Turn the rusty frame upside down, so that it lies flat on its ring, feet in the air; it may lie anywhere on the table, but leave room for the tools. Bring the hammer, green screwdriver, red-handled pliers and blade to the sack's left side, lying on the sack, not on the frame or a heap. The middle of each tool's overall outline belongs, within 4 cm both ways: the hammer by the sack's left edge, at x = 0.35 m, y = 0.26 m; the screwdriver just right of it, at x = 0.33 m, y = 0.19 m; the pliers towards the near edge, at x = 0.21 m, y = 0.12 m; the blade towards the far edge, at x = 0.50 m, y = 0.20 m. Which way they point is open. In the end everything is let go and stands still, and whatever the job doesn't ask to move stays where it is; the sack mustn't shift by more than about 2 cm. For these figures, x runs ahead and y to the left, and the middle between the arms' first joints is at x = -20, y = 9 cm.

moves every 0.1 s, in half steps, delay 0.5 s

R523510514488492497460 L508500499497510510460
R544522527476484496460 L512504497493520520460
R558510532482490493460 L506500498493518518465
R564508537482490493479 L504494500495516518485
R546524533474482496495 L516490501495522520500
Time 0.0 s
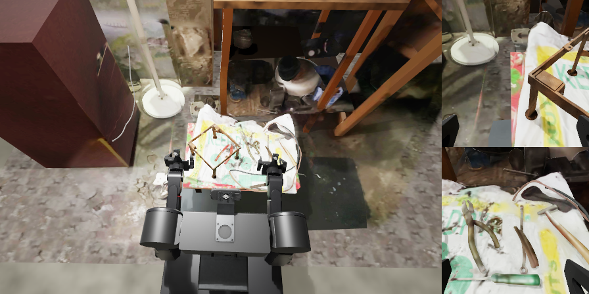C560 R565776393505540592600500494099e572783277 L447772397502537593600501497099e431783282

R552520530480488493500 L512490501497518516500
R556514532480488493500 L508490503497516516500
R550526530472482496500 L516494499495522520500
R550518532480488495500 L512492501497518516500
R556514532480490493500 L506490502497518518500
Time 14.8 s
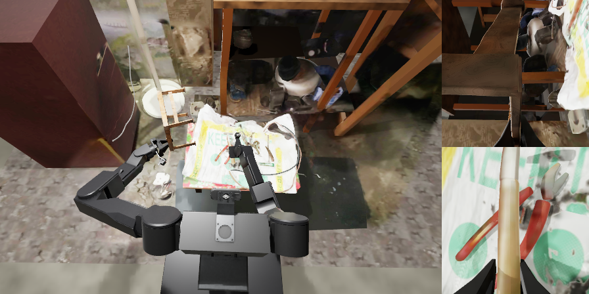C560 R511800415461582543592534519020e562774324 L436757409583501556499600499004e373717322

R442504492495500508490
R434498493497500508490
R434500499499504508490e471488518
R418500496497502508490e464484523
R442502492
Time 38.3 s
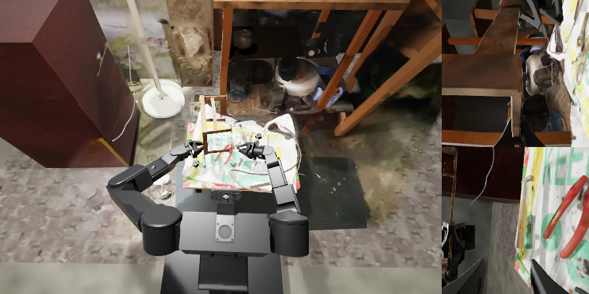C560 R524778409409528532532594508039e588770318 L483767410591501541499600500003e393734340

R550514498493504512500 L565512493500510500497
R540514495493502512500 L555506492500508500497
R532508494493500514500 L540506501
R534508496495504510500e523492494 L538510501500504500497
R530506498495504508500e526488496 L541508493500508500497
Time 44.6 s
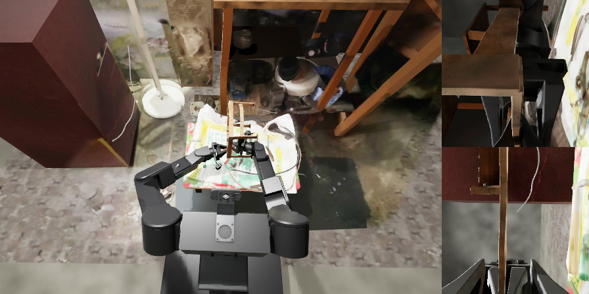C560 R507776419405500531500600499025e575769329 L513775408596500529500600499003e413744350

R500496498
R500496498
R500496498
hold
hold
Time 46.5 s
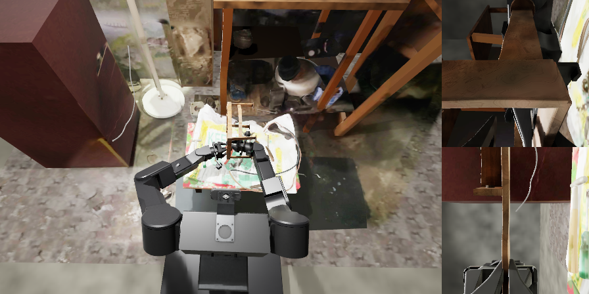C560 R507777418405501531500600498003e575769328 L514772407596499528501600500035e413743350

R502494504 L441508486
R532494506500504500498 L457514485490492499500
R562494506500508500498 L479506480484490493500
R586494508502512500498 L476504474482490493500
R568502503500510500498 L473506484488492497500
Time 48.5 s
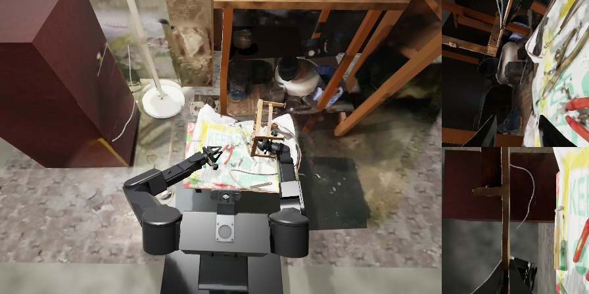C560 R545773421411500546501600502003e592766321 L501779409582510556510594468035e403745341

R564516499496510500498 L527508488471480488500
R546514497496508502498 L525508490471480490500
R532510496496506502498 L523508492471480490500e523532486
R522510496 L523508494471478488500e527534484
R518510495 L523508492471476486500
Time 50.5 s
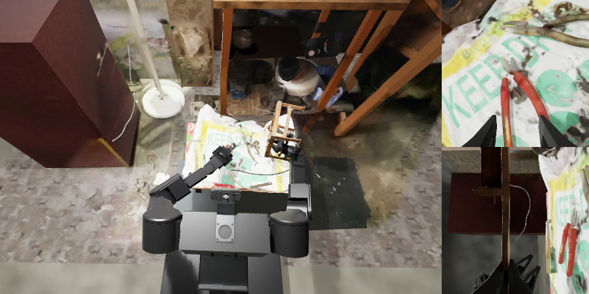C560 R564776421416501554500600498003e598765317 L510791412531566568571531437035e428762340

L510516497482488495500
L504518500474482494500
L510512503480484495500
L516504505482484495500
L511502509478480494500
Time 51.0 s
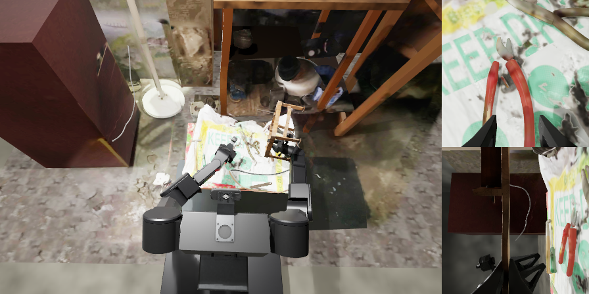C560 R564776421416501554500600499003e598765317 L512795413521579557584515448035e439765340

L511500511482484493500
L509496509492494495500
L502498504
L500496502
L502494504
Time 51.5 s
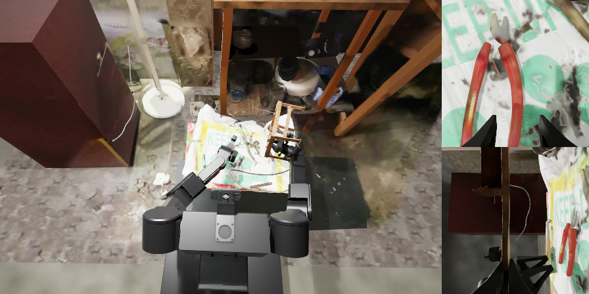C560 R564776421416501554500600499003e598765317 L512799412515589544592503461035e445765341

L504494504
L502494504
L502496502
hold
hold
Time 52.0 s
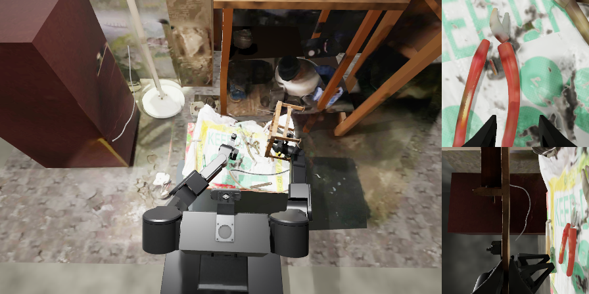C560 R564776421416501554500600499003e598765317 L513800413516590541593501463035e448764342

L501524510
L501542518
L495552516
L495536508
L498528502
L502524500
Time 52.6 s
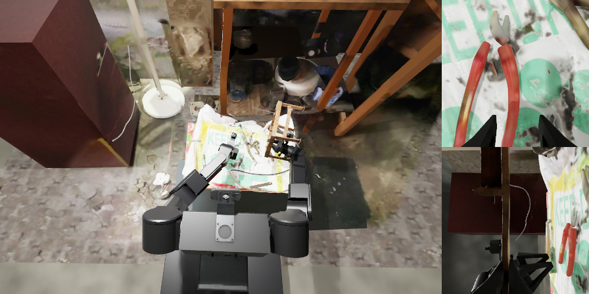C560 R564776421416501554500600499003e598765317 L514800414517589542593500463035e448764343

L502526498
L500526496
L500524494
L503524492e498496504
L503524492e498496504
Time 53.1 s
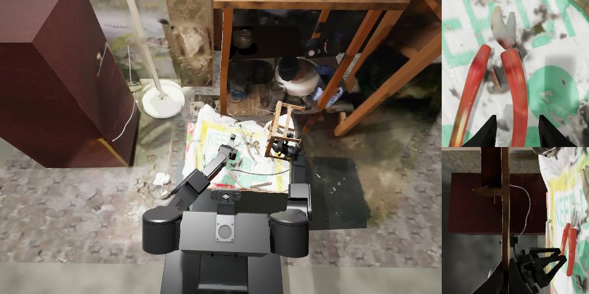C560 R564776421416501554500600499003e598765317 L513808417516589542593500464035e450764343

L496522496500504506500
L492514499
L494508500
L496504500
L496504500
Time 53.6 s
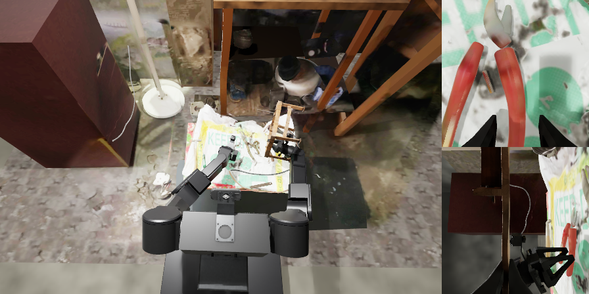C560 R564776421416501554500600499003e598765317 L515812416517590541593498463035e451764343

L496504500
L496504500
hold
hold
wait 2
L496500500502498500465
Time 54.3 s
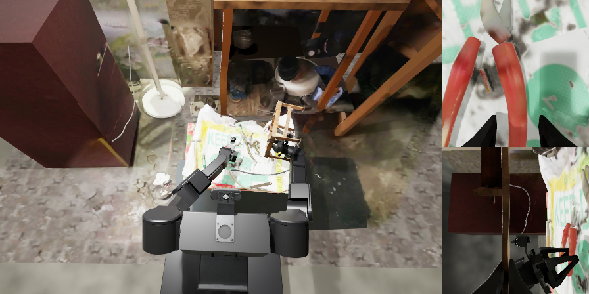C560 R564776421416501554500600499003e598765317 L514814417516590540593499463035e451764343

L496500500502498500465
L498502498500500500479
L500502498500500500484
L498502498500500500484
L500502498500500500484
hold
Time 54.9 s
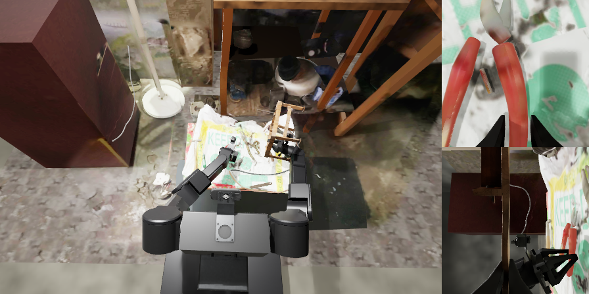C560 R564776421416501554500600499003e598765317 L514814417516590541593500463016e451764343

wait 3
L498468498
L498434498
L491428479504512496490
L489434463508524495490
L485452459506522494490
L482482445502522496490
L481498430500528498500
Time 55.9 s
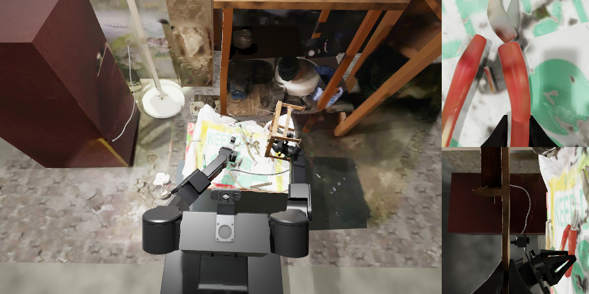C560 R564776421416501554500600499003e598765317 L512812415514592537593500464016e448764343

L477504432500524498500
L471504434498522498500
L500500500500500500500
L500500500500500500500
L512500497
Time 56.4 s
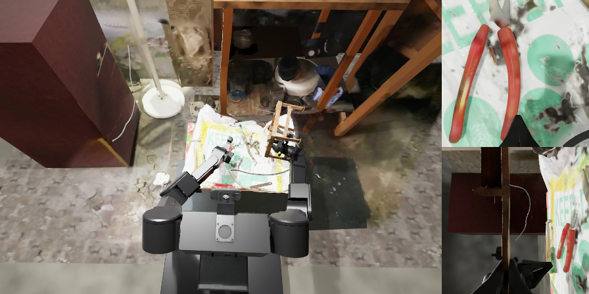C560 R564776421416501554500600499003e598765317 L506802406523590538585501447000e436764340

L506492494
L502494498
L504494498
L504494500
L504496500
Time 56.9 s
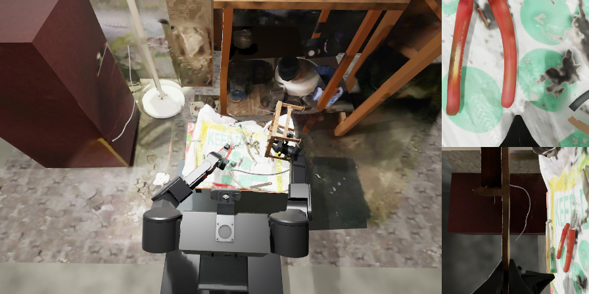C560 R564776421416501554500600499003e598765317 L502804400524590535581501441000e428765336

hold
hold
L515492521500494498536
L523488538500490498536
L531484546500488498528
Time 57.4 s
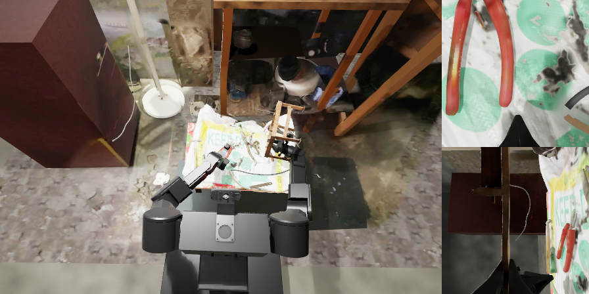C560 R564776421416501554500600499003e598765317 L502803400525590535581501441000e429765336

L521486536502492498508
L512494529500494500500
L506500527498492502500
L512492531500492500500
L518486529502494500500
L512492523502494500500
L508494523502494500500
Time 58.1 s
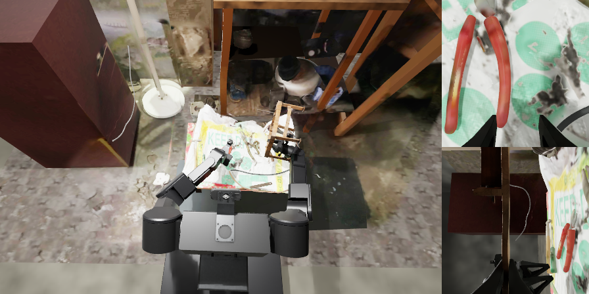C560 R564776421416501554500600499003e598765317 L506802405525590536583499445035e434764340

L508494523e513486519
L508492525502494502500e515484521
L509492519
L510500507
L508504503
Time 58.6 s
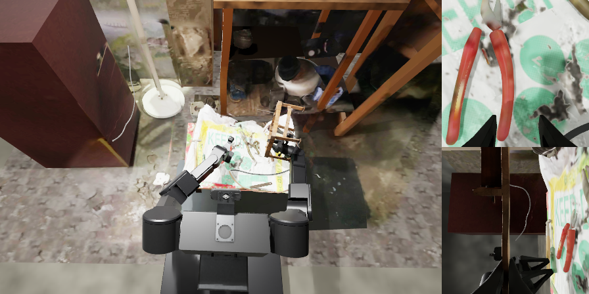C560 R564776421416501554500600499003e598765317 L509801409523590537586499449035e437763342

L506502502
L506500504
L506498502
L504498504
hold
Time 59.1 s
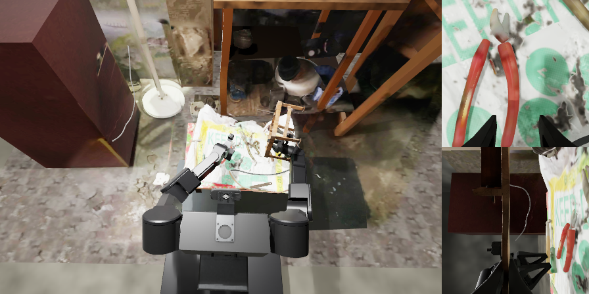C560 R564776421416501554500600499003e598765317 L509799412522590539587500451035e439761344

hold
hold
hold
L503522512
L502542522
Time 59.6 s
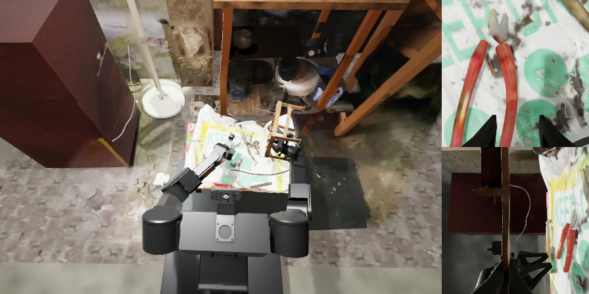C560 R564776421416501554500600499003e598765317 L510800413522590538587500451035e440761345

L498552522
L495540512
L496530504
L500526500
L500528496
L500526494
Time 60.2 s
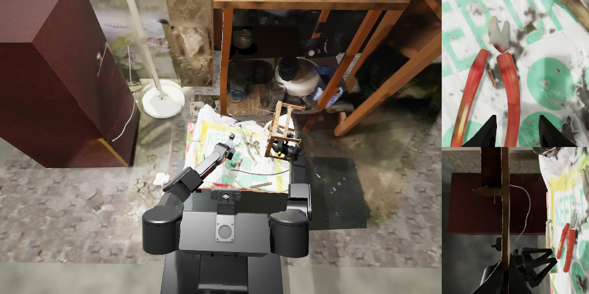C560 R564776421416501554500600499003e598765317 L511805417522589540587500451035e441761346

L501526492
L501526492
L501526490
L501526490
L501522490
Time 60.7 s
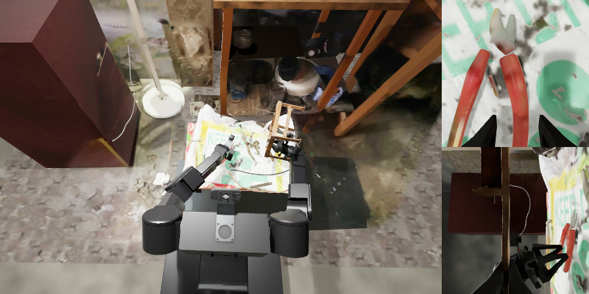C560 R564776421416501554500600499003e598765317 L510810418521589540588501452035e443761346

L501516488
L501512490
L501510490
L501510490
L501510490
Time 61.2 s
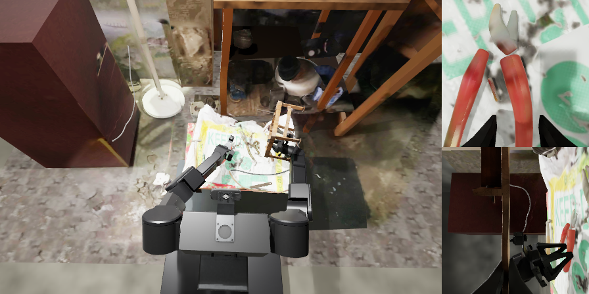C560 R564776421416501554500600499003e598765317 L510813419521589540588501452035e444761346

L501510490
L501510490
L501508492
L500504496
hold
hold
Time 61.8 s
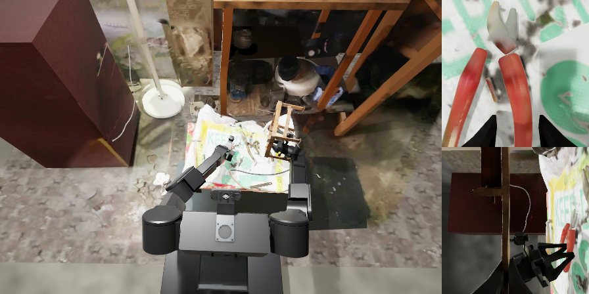C560 R564776421416501554500600499003e598765317 L510813419521589540588501452035e444761346

L500504498
L500508498
L500508498
L498508498
L498508498
L498506498
L498508498
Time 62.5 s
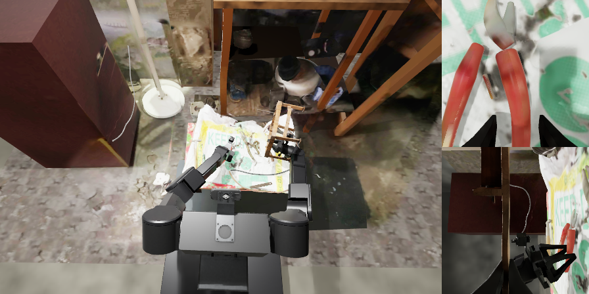C560 R564776421416501554500600499003e598765317 L510814418521589540588500452035e444761346

L498506498
L498506498
L498506498
L498502498498500500465
L498496496498500500465
L498496498498500500478
L498496498500500500483
L498496500500500500483
L498498500500500500483
hold
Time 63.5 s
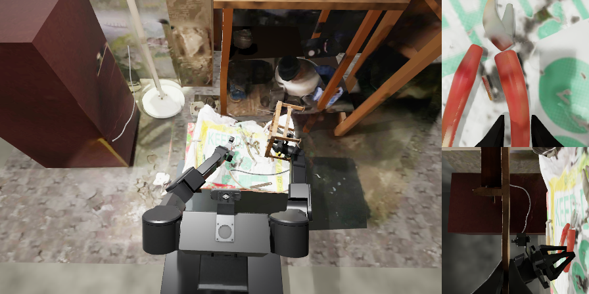C560 R564776421416501554500600499003e598765317 L510814418522589539588500452017e444761345

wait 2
L496498502
hold
L500478500
L500458502
L491434487504506498490
L481414479508512499490
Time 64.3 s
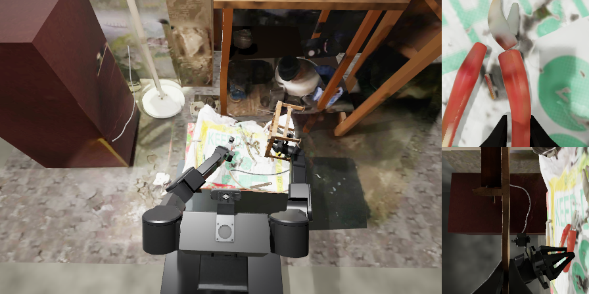C560 R564776421416501554500600499003e598765317 L510814418522590539588500452017e443761345

L475432464510518497490
L476462450508522497490
L478486442504522498490
L476490442504522498490
L474482446506522496490
L473480452508520497490
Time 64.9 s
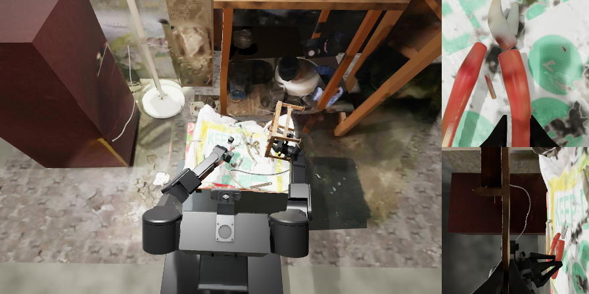C560 R564776421416501554500600499003e598765317 L507804411523591536584500446017e436762342

L474488448506520498490
L478492446504520498490
L479492452506518498490
L486490473506512498490
L495500490504508498490
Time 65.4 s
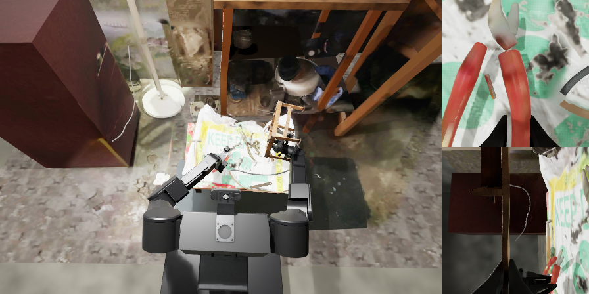C560 R564776421416501554500600499003e598765317 L499805394529591530573499432017e422764334

L500508500504504496490
L498516502
L490522501502502502490
L488520505
L487514509
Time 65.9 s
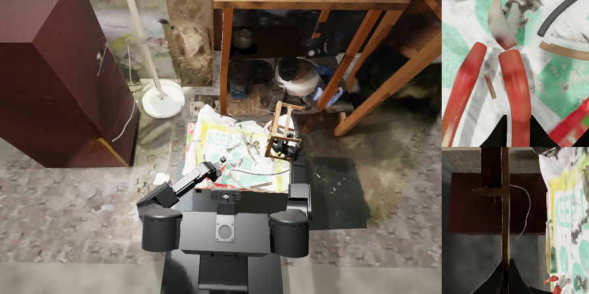C560 R564776421416501554500600499003e598765317 L495807383533590527564500423017e413764328

L489512507
L491512507
L489512507504502502490
L491506509
L489502513
